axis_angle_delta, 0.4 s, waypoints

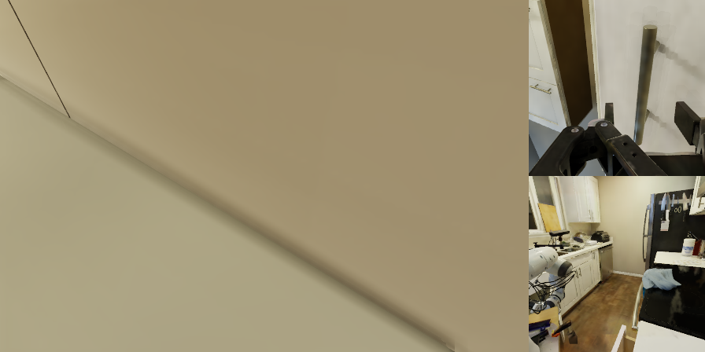R 573 146 -152, 48 76 43, 35 28 -89, 60. Camera -106 -1218 1119, 20 72 -66, 96 -26 0

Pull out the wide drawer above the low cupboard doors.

position: 0.1 0.0 0.1; rotation: -0.91 0.29 0.28 0.4; gripper: 6.0
